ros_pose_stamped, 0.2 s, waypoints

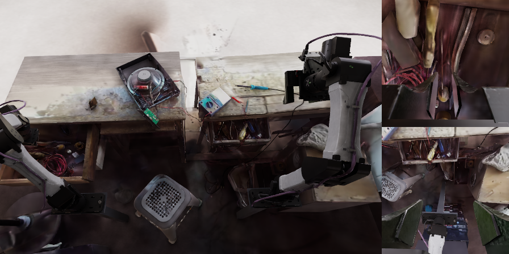R 278 -439 313, 47 1 -88, 2 -100 0, 87. L 299 704 -35, 0 50 -87, 100 5 3, 23. Camera -152 -49 933, 47 -2 -88, -3 -100 0
right_pose: {position: {x: 0.2784, y: -0.4388, z: 0.3131}, orientation: {x: -0.971, y: -0.012, z: -0.240, w: 0.002}}
right_gripper: {position: 0.0870}
left_pose: {position: {x: 0.2994, y: 0.7044, z: -0.0345}, orientation: {x: -0.662, y: -0.704, z: -0.189, w: 0.175}}
left_gripper: {position: 0.0234}

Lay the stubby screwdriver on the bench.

left_pose: {position: {x: 0.2957, y: 0.7038, z: -0.0417}, orientation: {x: -0.656, y: -0.708, z: -0.182, w: 0.185}}
left_gripper: {position: 0.0224}
